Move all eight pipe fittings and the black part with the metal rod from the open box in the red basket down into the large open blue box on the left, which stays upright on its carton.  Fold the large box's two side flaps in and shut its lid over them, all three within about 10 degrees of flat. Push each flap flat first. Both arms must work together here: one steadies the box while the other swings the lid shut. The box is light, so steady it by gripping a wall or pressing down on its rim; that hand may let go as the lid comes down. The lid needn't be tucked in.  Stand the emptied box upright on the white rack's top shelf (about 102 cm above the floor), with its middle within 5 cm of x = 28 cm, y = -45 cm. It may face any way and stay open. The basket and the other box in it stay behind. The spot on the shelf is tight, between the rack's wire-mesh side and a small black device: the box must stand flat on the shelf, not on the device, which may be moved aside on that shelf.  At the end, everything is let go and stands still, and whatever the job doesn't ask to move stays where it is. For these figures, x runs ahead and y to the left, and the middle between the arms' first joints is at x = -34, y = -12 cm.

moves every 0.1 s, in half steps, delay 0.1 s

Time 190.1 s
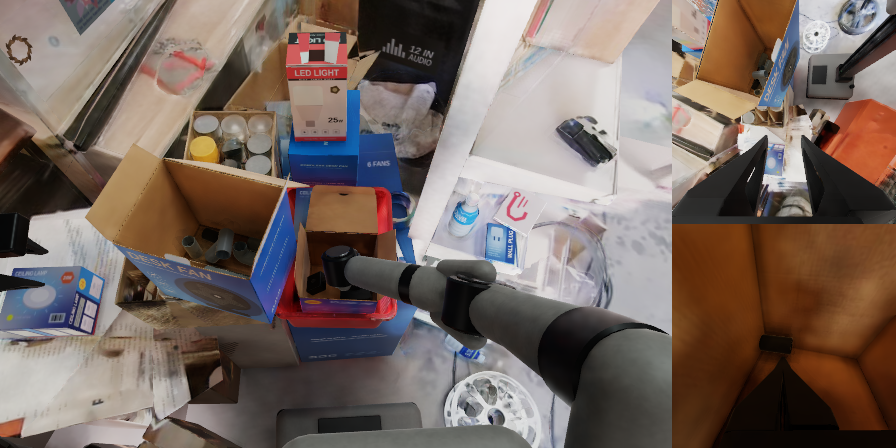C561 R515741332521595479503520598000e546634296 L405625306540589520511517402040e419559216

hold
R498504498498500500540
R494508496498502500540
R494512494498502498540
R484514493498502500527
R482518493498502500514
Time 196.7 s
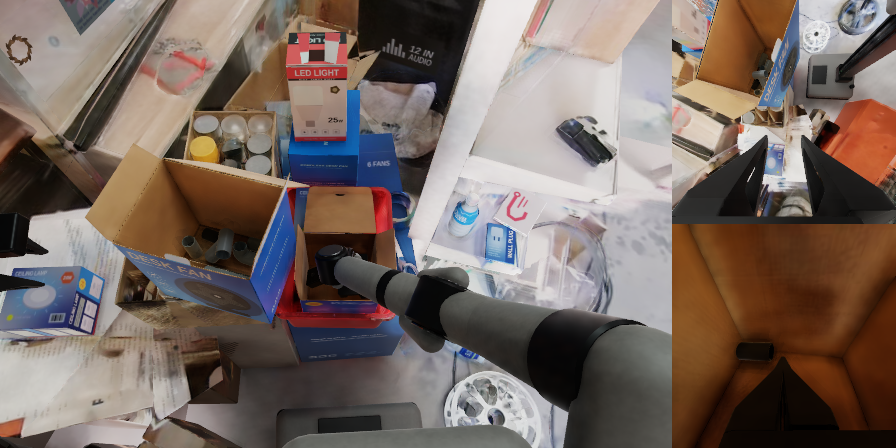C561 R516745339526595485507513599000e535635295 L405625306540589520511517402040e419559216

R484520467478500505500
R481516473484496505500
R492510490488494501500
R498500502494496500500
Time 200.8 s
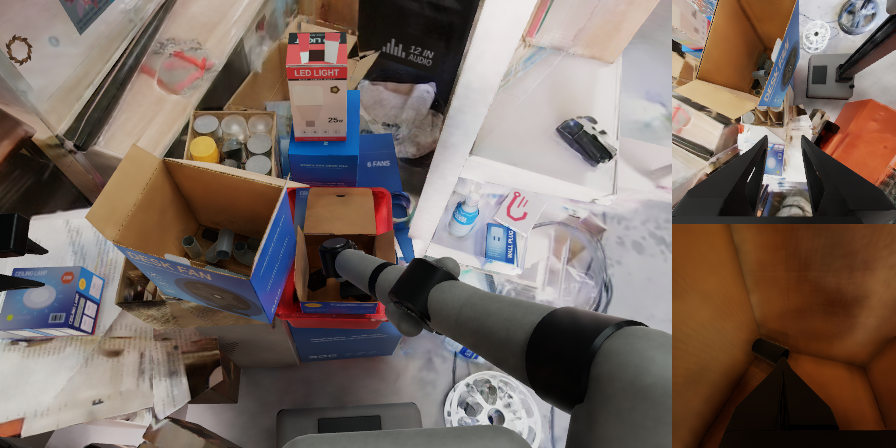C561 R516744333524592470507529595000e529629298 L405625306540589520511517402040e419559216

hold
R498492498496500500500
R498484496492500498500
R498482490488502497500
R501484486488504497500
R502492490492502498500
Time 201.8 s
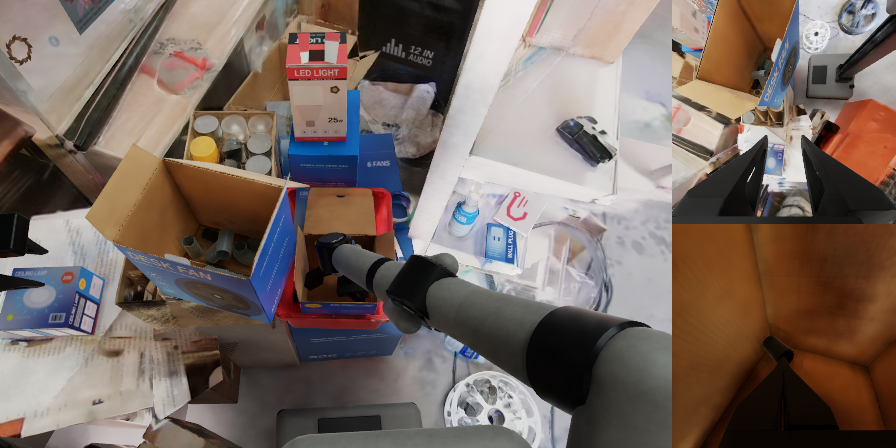C561 R514740332524590464508536593000e528628298 L405625306540589520511517402040e419559216

R506502496
R504502496
R504502496
R504502496
R504502496
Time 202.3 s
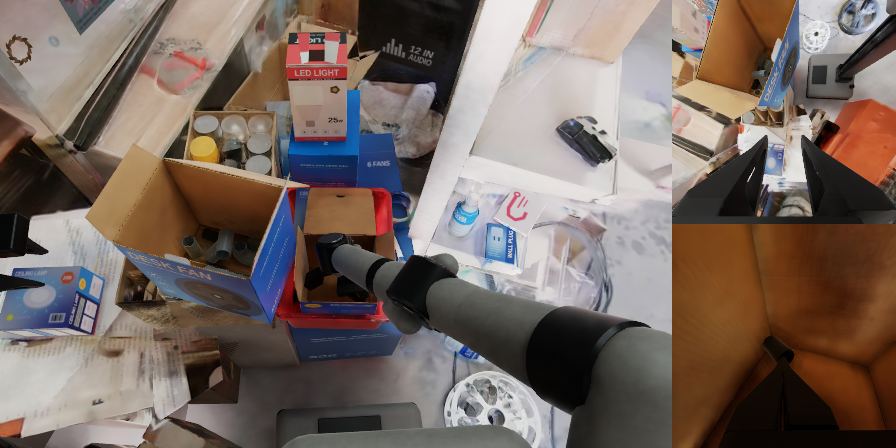C561 R514740332524590464508536593000e529628298 L405625306540589520511517402040e419559216

R504502496
R504502498
R504502496
R508508500502502500500
R510516502504502500500
R510522506508502500500
R510524506508500500500
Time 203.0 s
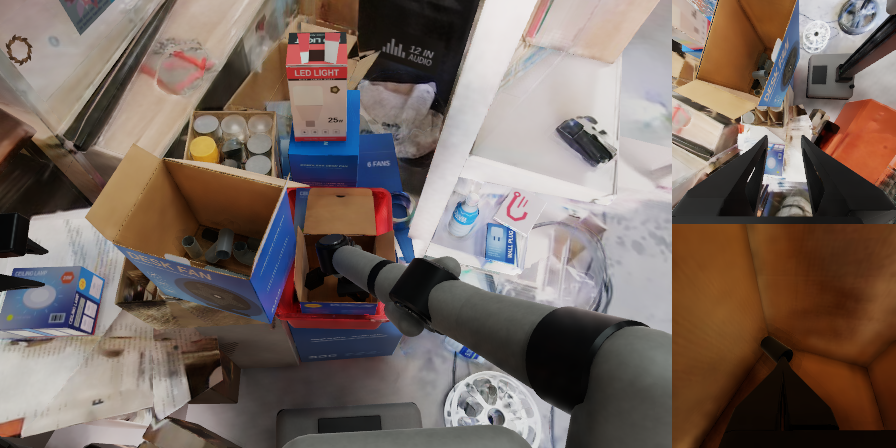C561 R515742332524591465508534594000e530630297 L405625306540589520511517402040e419559216

R506522510510500500500
R505520512510500500500
R503510512508502500500
R503502516508500500500
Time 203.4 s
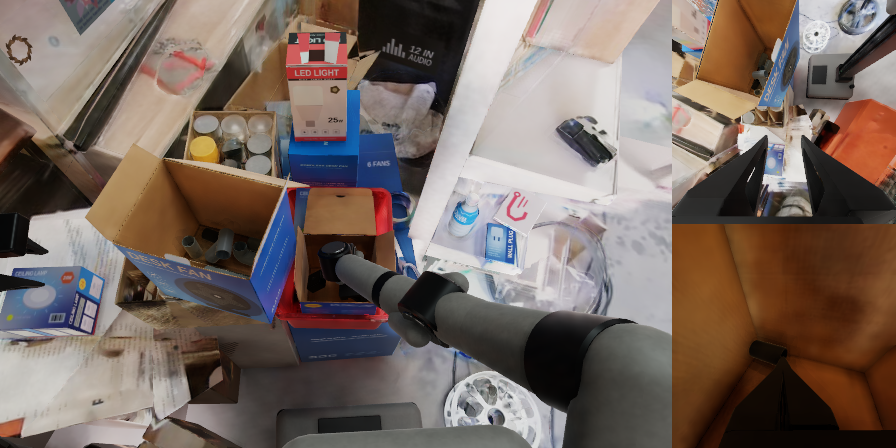C561 R516746333525592470507529595000e533636295 L405625306540589520511517402040e419559216

R501496520508500500500
R501494524508500500500
R499494528510500500500
R499492530510498498500
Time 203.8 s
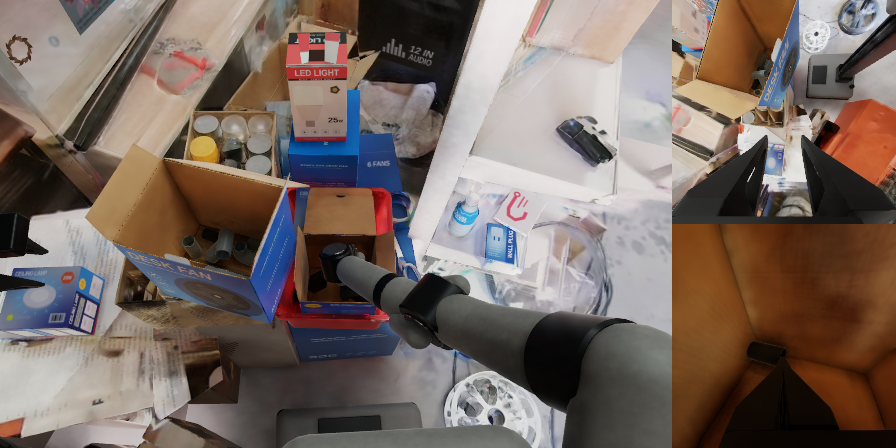C561 R516747334524592471507528596000e533637295 L405625306540589520511517402040e419559216

R500490534510498498500
R496488532510498500500
R495486530510498502500
R498486532510498500500
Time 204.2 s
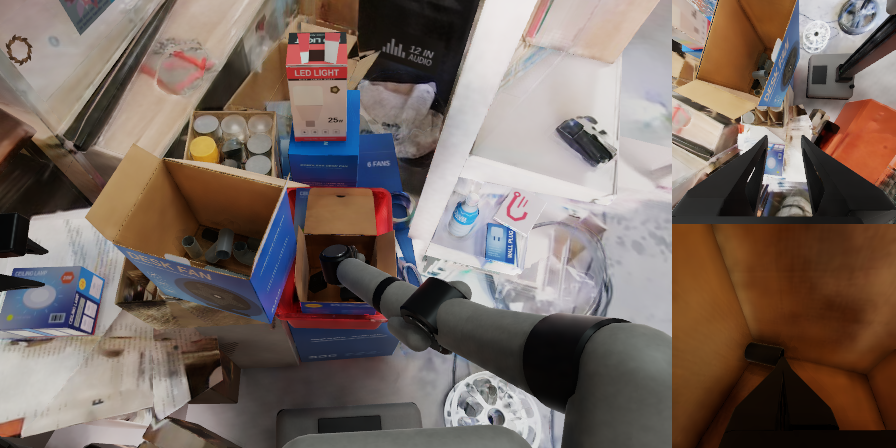C561 R516747334524593471508527596000e534638294 L405625306540589520511517402040e419559216

R502486532508500498500
R501486530508498498500
R495488524506498500500
R497488522506498500500
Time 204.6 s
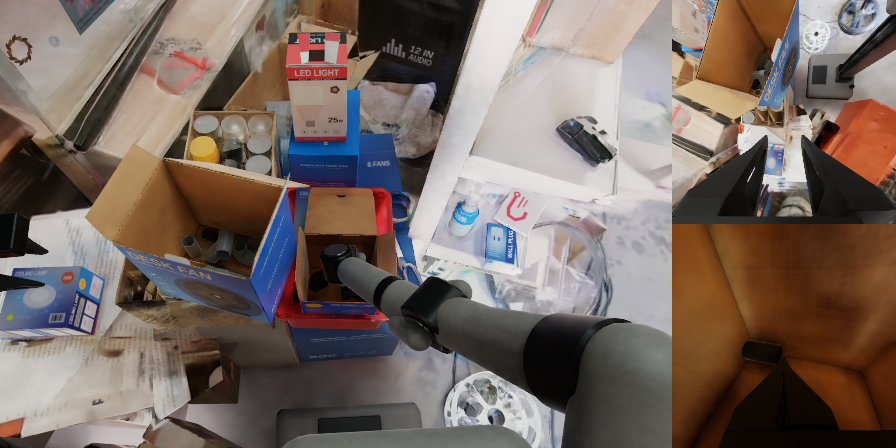C561 R517747335524593472508526596000e534638294 L405625306540589520511517402040e419559216

R499492518
R499494514
R502500506
R498500502
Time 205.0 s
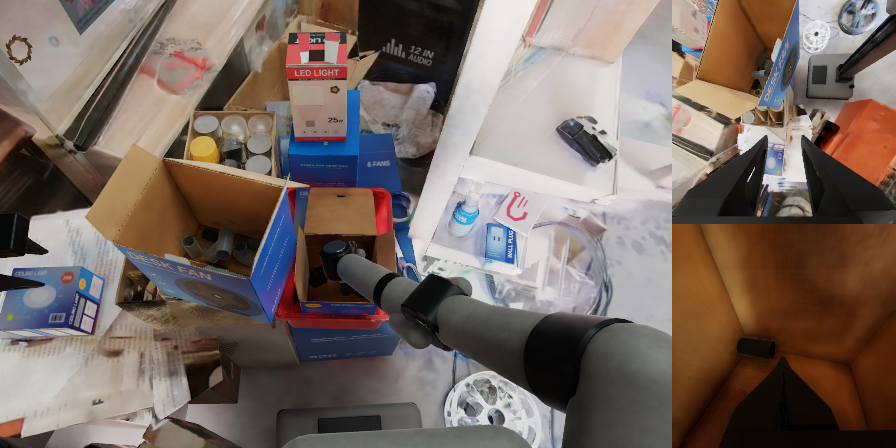C561 R517746338525594475507524597000e534637295 L405625306540589520511517402040e419559216

hold
R498500496
hold
hold
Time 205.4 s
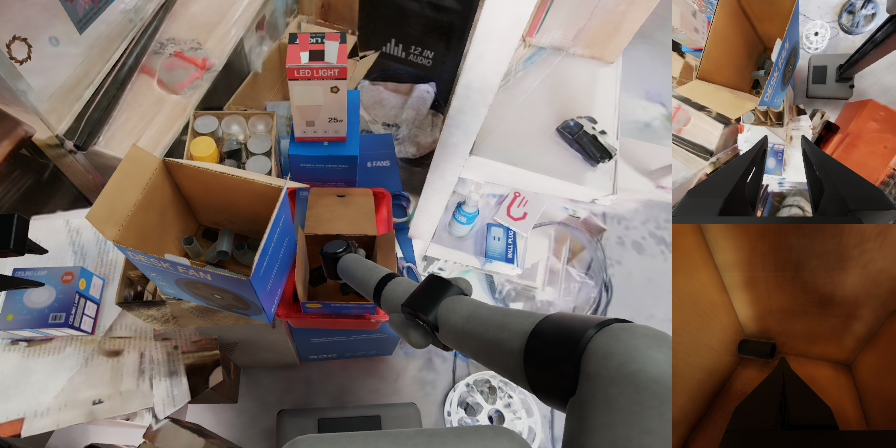C561 R516746337524594475507524597000e534637295 L405625306540589520511517402040e419559216

R502500504
hold
hold
R498500496
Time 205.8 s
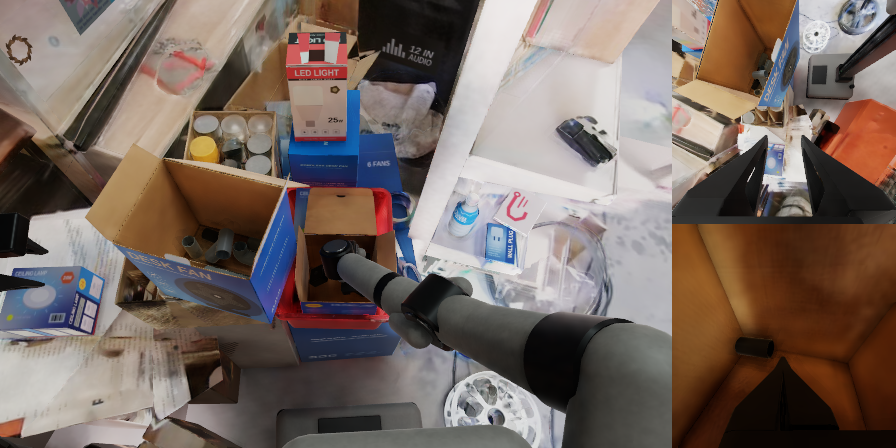C561 R517745338525594476507523597000e534637295 L405625306540589520511517402040e419559216

hold
hold
R502500504
hold
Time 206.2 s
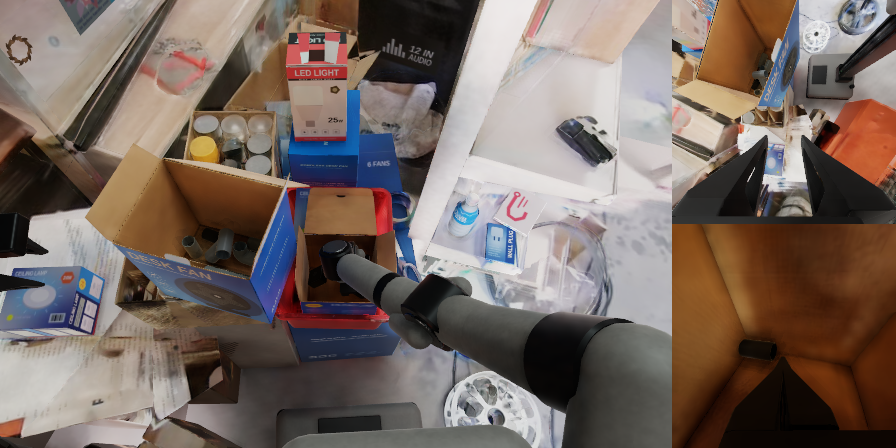C561 R517746338525594475507524597000e534637295 L405625306540589520511517402040e419559216

hold
R496502494
R498500496
hold
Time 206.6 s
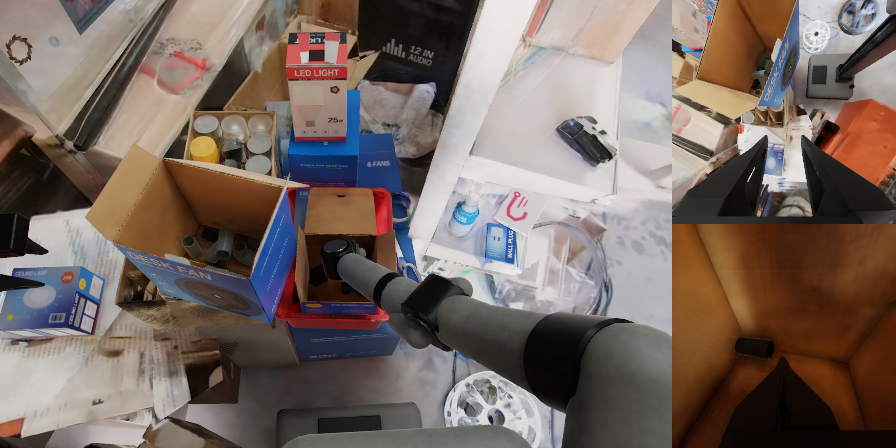C561 R517746338525594475507524597000e534637295 L405625306540589520511517402040e419559216

hold
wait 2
R500506496498502504500
R496512492496502508500
R490514490493500512500
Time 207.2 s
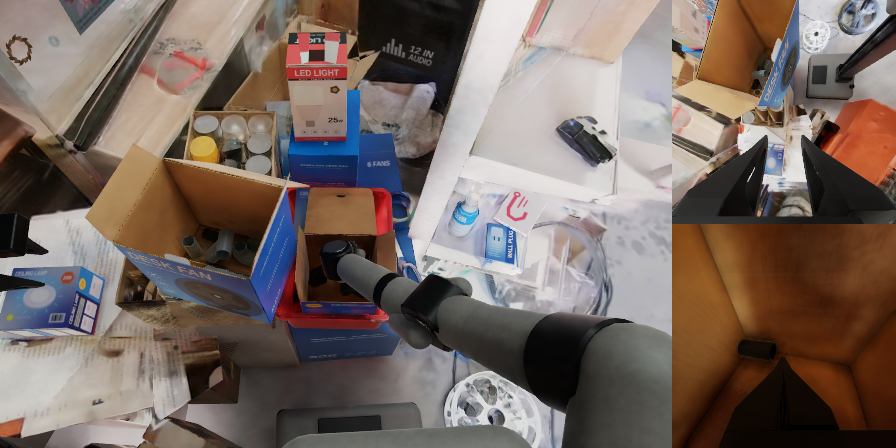C561 R516746337523594475507524597000e534637295 L405625306540589520511517402040e419559216

R492514490493498512500
R497510488496500508500
R497504488
R500502494
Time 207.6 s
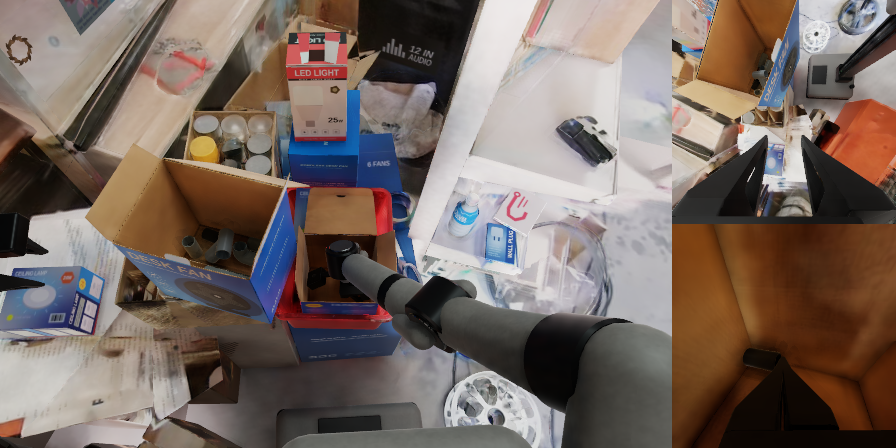C561 R514748335517594471505529596000e535638294 L405625306540589520511517402040e419559216

R502500500
R504504496500502500500
R502506492
R504504494
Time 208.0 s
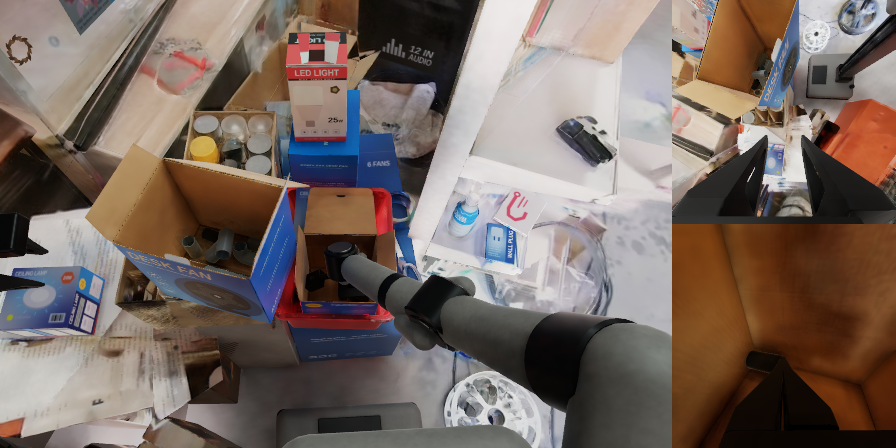C561 R513748334516594471505529596000e535637295 L405625306540589520511517402040e419559216

R504502496
R504502496
R506502496
R506502498
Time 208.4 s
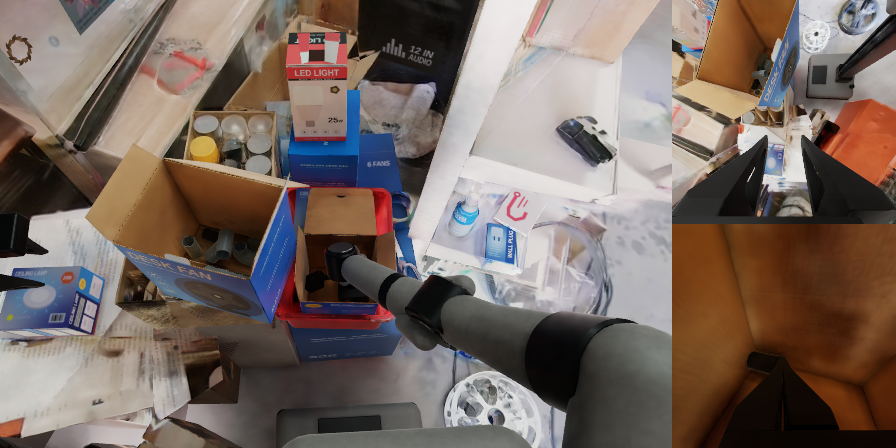C561 R513748334516594471504529596000e535637295 L405625306540589520511517402040e419559216

R504504496
R504502498
hold
hold
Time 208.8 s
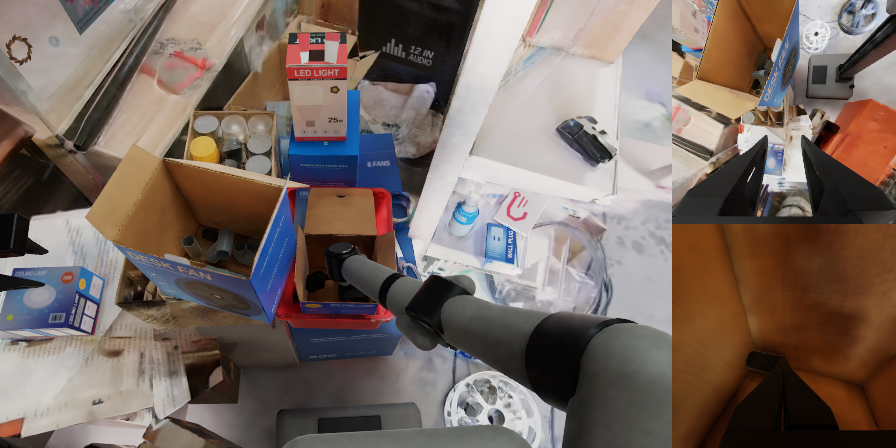C561 R513748334516594471505529596000e536637295 L405625306540589520511517402040e419559216

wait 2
R506500504502500502500
R512498507502502506500
R506500504501502512500
R498502502501502518500
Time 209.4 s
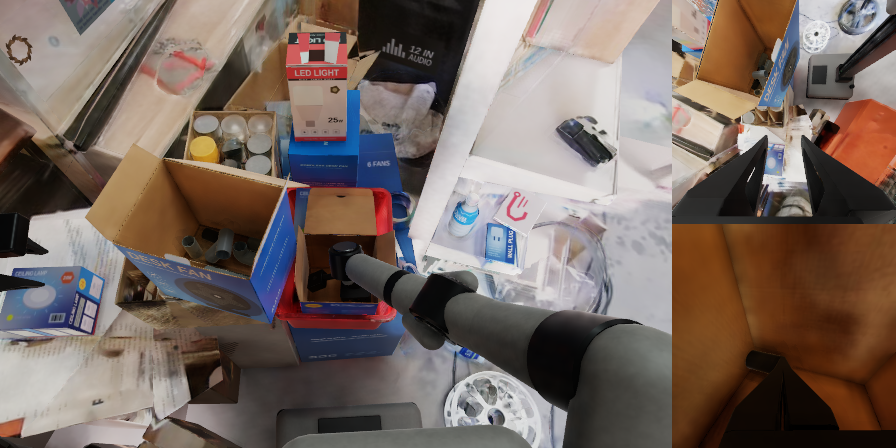C561 R514748334513595471506528596000e538636295 L405625306540589520511517402040e419559216

R488502499501502520500
R484502497499502516500
R484502495499500512500
R480500495499498512500
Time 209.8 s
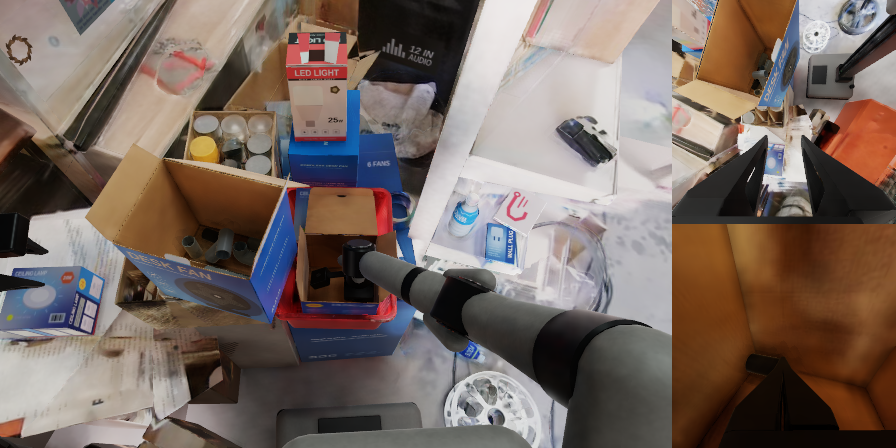C561 R513748334502596471505529596000e544637295 L405625306540589520511517402040e419559216

R482500493500498510500
R480500493500498510500
R480500493500498510500
R480502493500498508500
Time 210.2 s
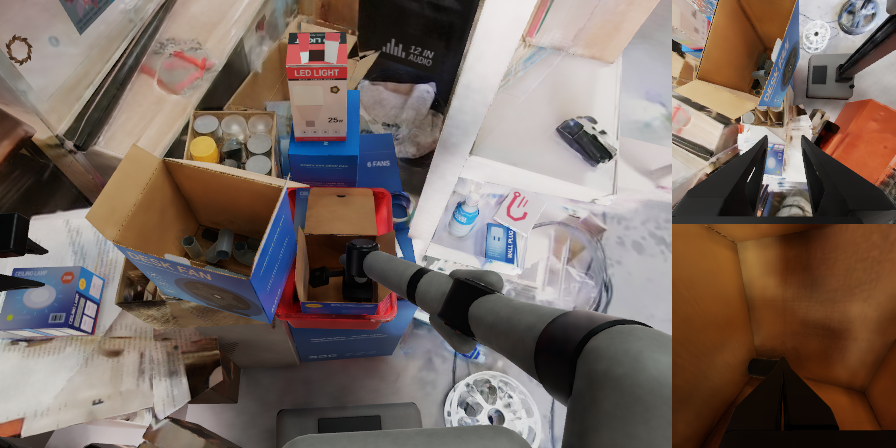C561 R511748334497596471504529596000e547638295 L405625306540589520511517402040e419559216

R484502493500498506500
R486502493
R486500493
R490500496
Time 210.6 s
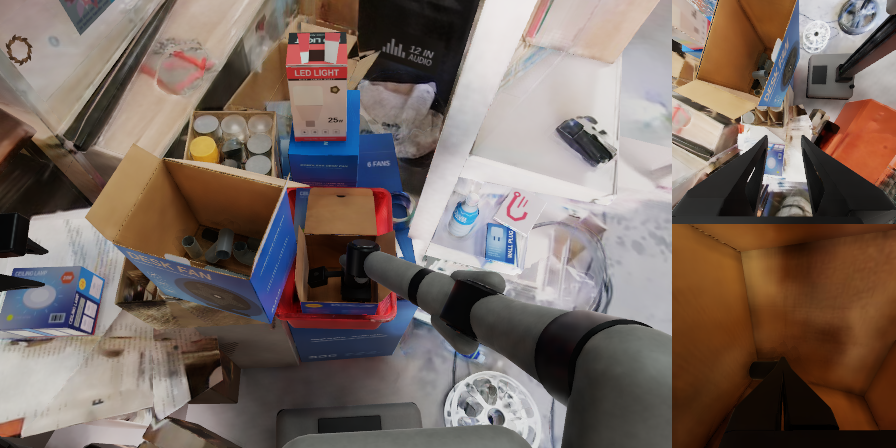C561 R510748333495596472504529596000e547638295 L405625306540589520511517402040e419559216

R492502496
R492502496
R494502496
R494500496
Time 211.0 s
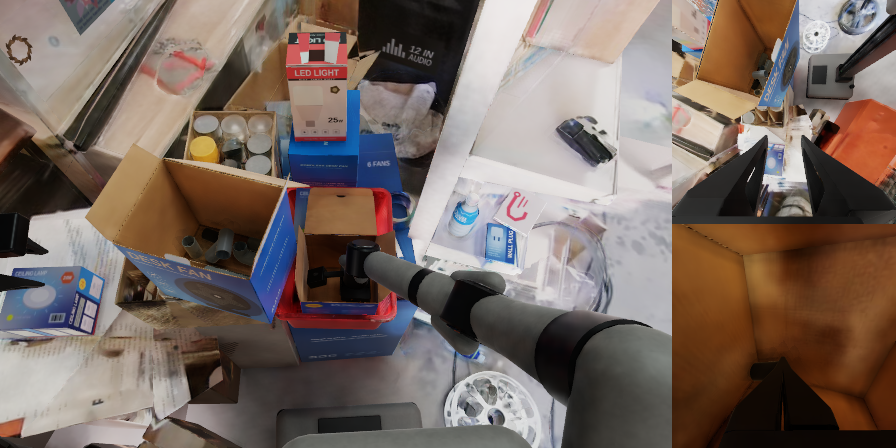C561 R509748333494596472503529596000e547638295 L405625306540589520511517402040e419559216

R494500496
hold
hold
hold
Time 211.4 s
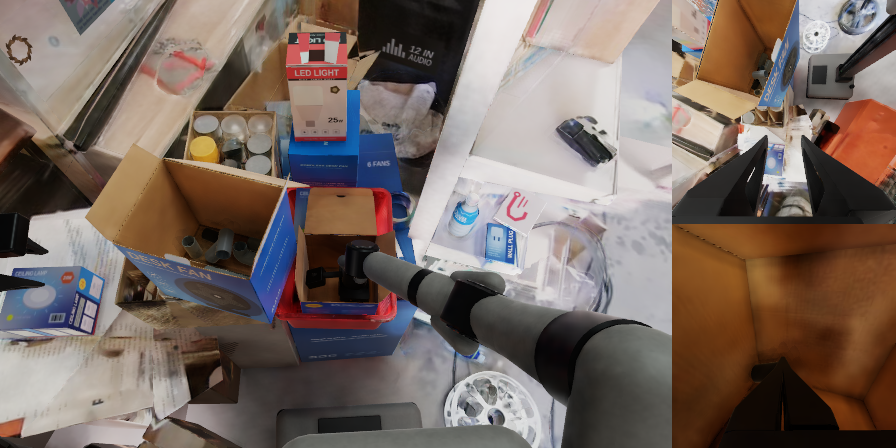C561 R508748333494596472502529596000e547638295 L405625306540589520511517402040e419559216

R496498508502500498500
R493494518
R499496516502500490500
R503496514503498482500
R506496510503496476500
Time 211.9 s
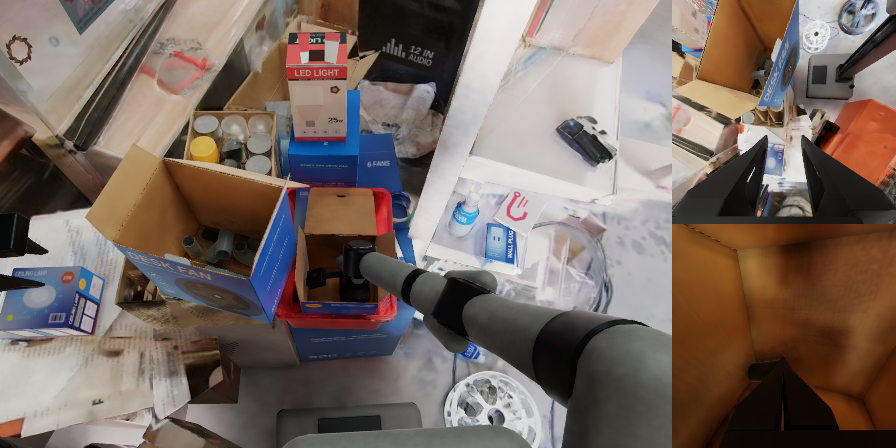C561 R510749334499596472503528596000e543637295 L405625306540589520511517402040e419559216

R508498506501498476500
R504498502499500482500
R506500496499498484500
R508502498499498484500
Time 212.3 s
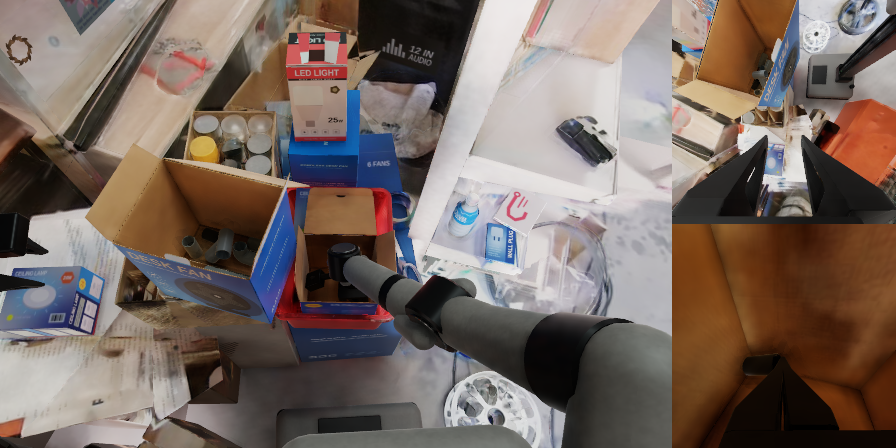C561 R513750335514595473505526596000e535638294 L405625306540589520511517402040e419559216

R506500496499500486500
R500500496498500492500
R500494500
R506490502498502498500
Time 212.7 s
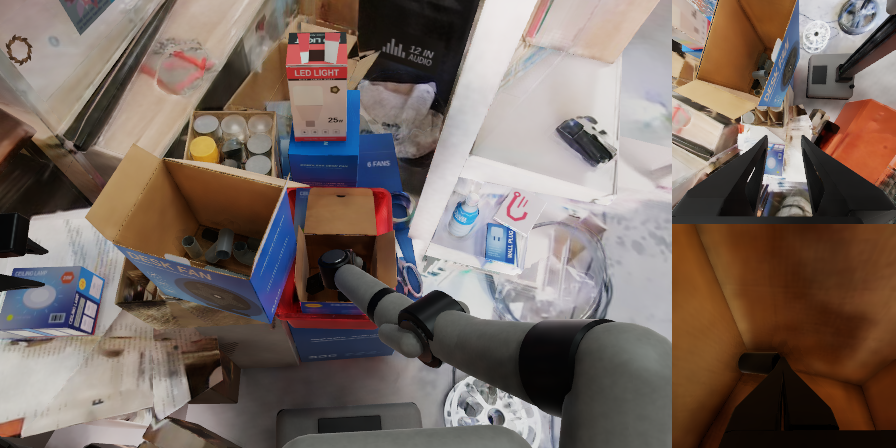C561 R515750335523594474506525597000e533642291 L405625306540589520511517402040e419559216

R508490504
R508494506
R508496506
R506496504
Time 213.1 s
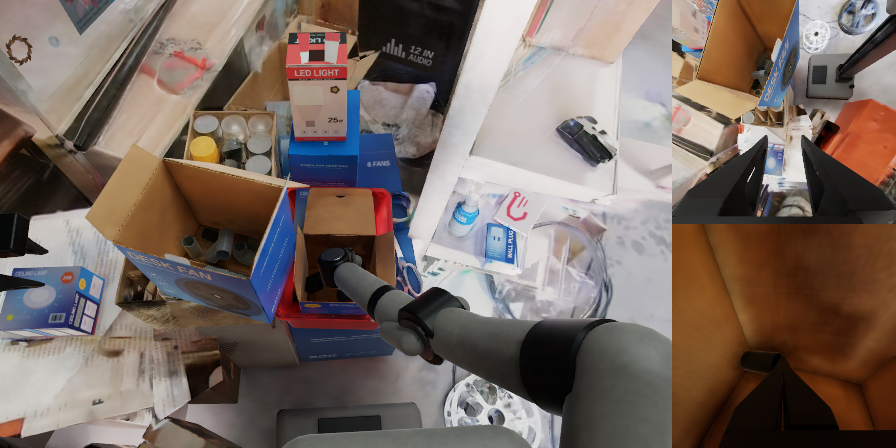C561 R514750334523594473505527596000e533642291 L405625306540589520511517402040e419559216

R506496506
R508496506
R506496506
R504496506
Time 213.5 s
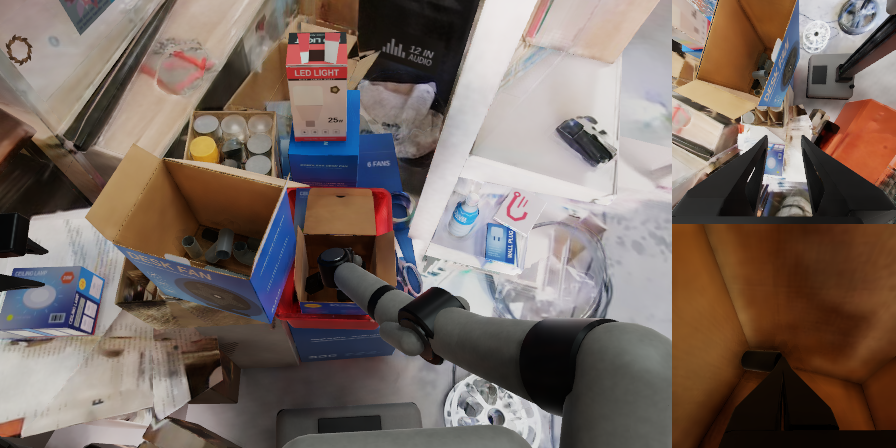C561 R514749334523593473506527596000e533642291 L405625306540589520511517402040e419559216

R504498504
R502498504
hold
R498502494498502496500
R497506484494504492500
R497500488494502494500
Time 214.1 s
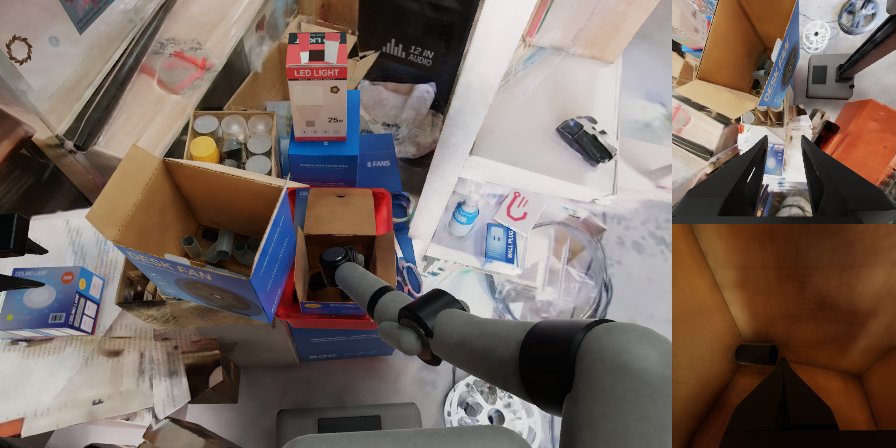C561 R518749336527592473509525596000e533642291 L405625306540589520511517402040e419559216

R496492500494496498500
R497490512498496504500
R491492512501498512500
R489494512503498514500
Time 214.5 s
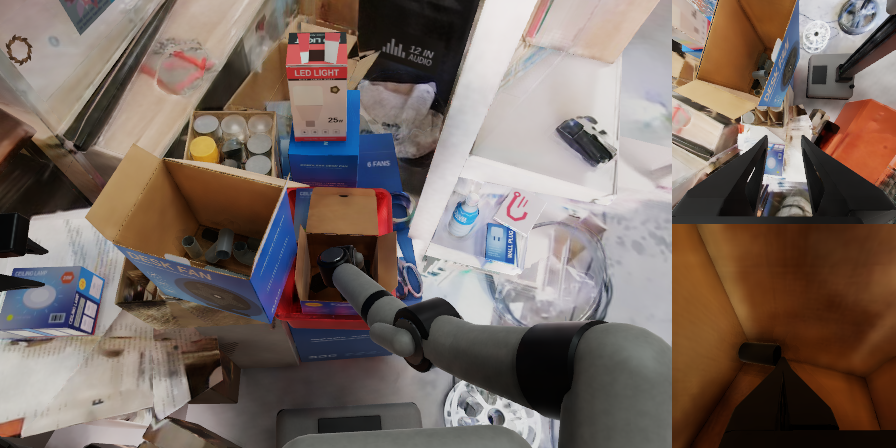C561 R516748335526592470509529595000e532644290 L405625306540589520511517402040e419559216

R505496512503502512500
R502500508503504514500
R492500506503502516500e543524484
R488502501501502516500e539528480
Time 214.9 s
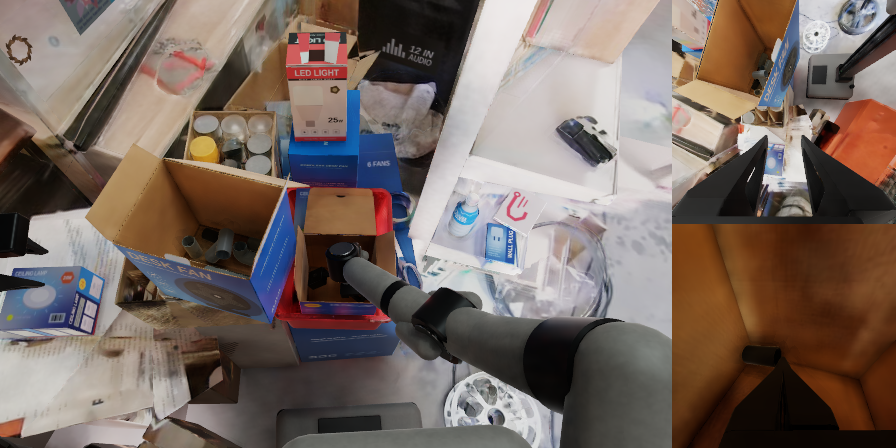C561 R515747336516595472506528596000e539643291 L405625306540589520511517402040e419559216

R489508485497504516500
R485514475495504518500
R485510481497502518500
R483506487499498516500
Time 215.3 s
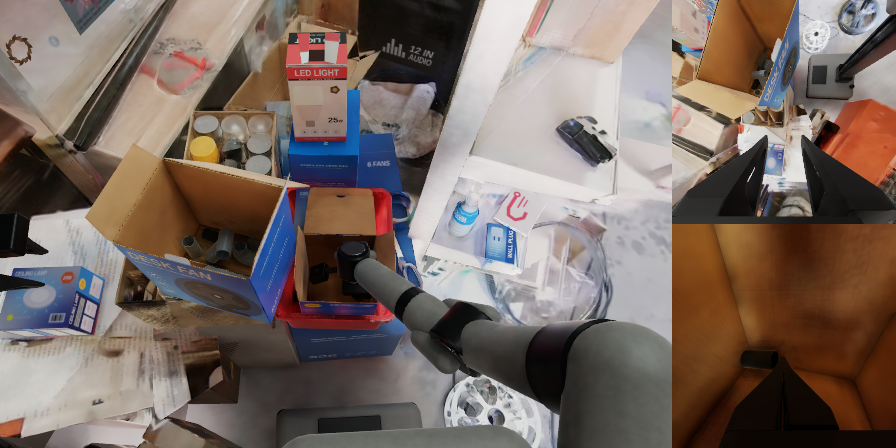C561 R513748336505596472507528596000e545647288 L405625306540589520511517402040e419559216

R483506487499498514500
R485506487498498510500
R486506489500498508500
R482504491500500510500
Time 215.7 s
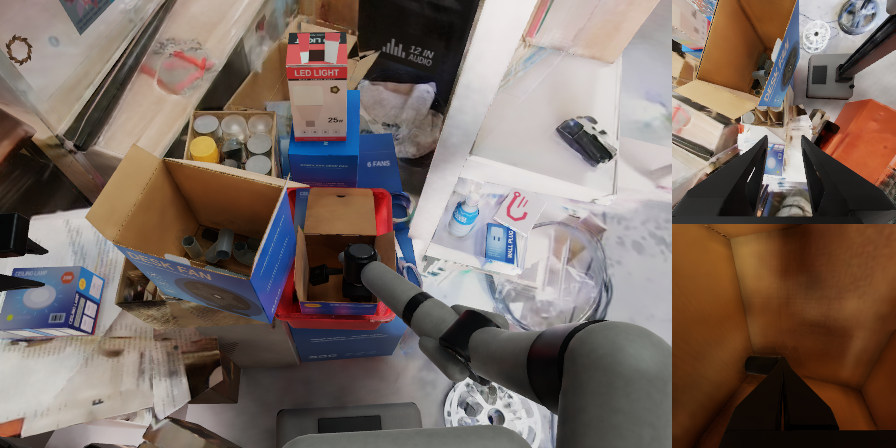C561 R511748335498596471505529596000e549649286 L405625306540589520511517402040e419559216

R482504491500500510500
R486506491500498508500
R490504498
R492502498
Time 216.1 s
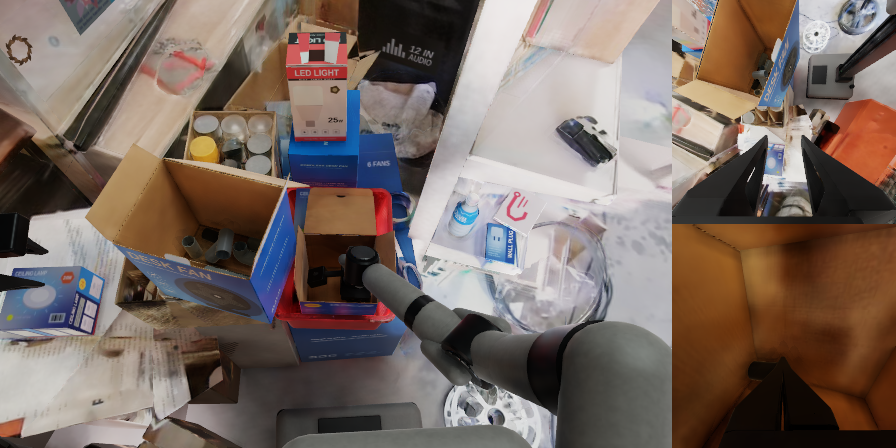C561 R509749333495595471504529595000e549650285 L405625306540589520511517402040e419559216

R492502498
R492502498
R492502498
R494500500
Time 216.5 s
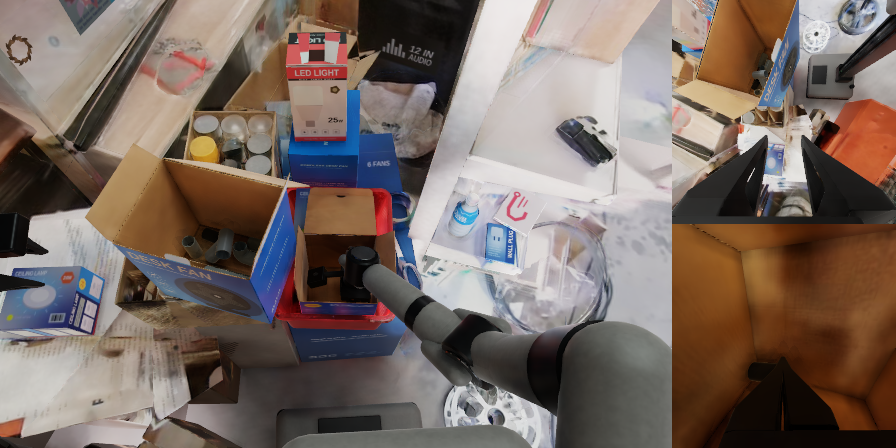C561 R509749333494596471503529596000e550650285 L405625306540589520511517402040e419559216

R496500500
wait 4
R500496508502500498500
R499492516
R507490514500500492500
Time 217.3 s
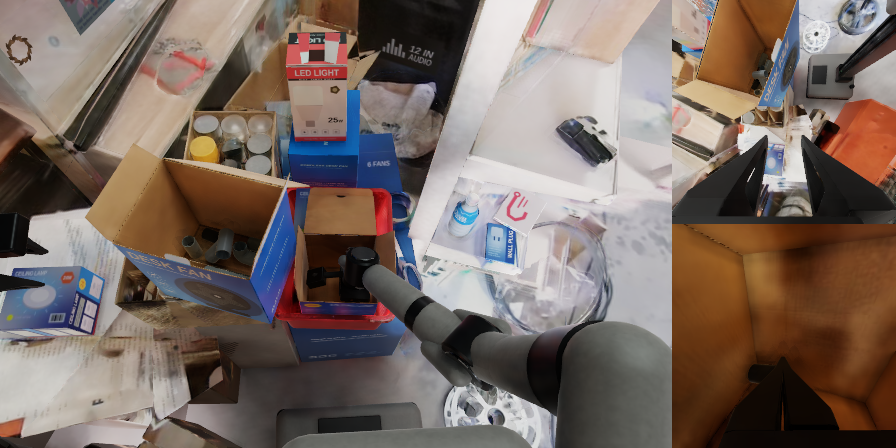C561 R509749333494595471503529596000e549650285 L405625306540589520511517402040e419559216

R511488513501498488500
R512492505501498484500
R514498493499498482500
R509500484496498490500
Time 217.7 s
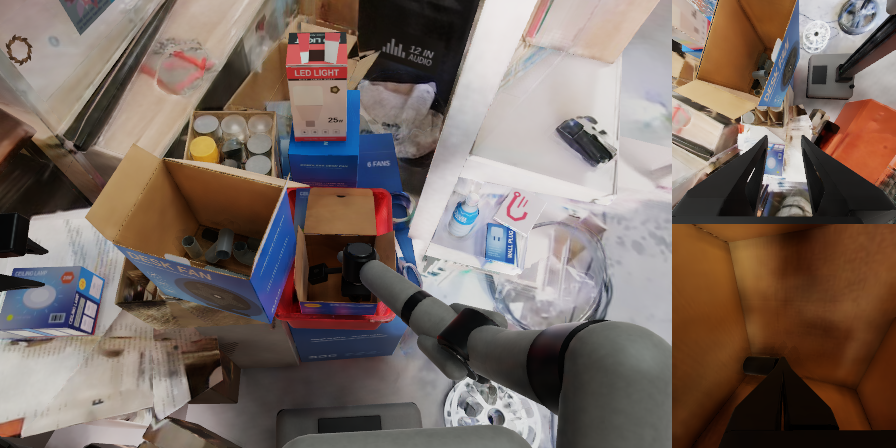C561 R511748335500596472505528596000e548649286 L405625306540589520511517402040e419559216

R505500482
R501498488498500502500
R503504486498502506500
R499504486496502506500
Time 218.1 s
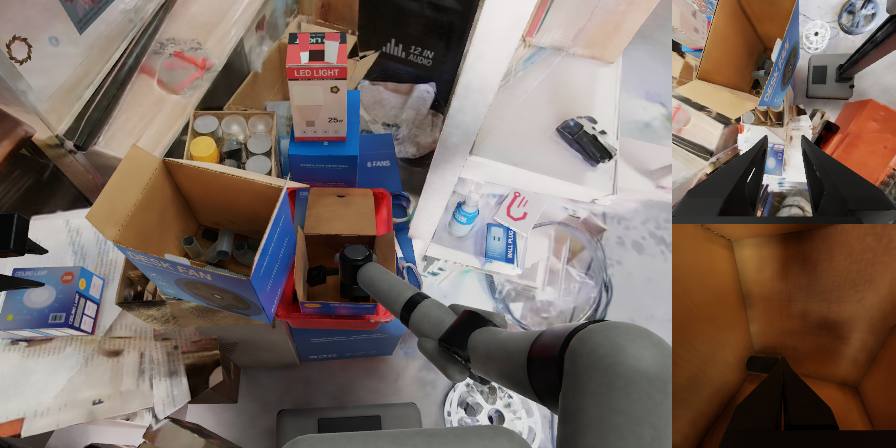C561 R511748334501596472505528596000e548649286 L405625306540589520511517402040e419559216

R496504490498502506500
R488502491500500508500
R490502492500500508500
R500504494
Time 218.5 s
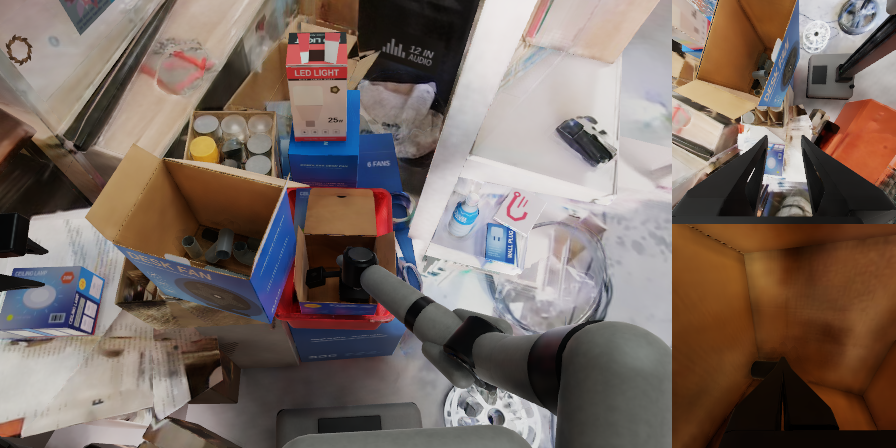C561 R509748333495596472504529596000e550651284 L405625306540589520511517402040e419559216

R498502498500502504500
R494500500500502506500
R492498500500500506500
hold
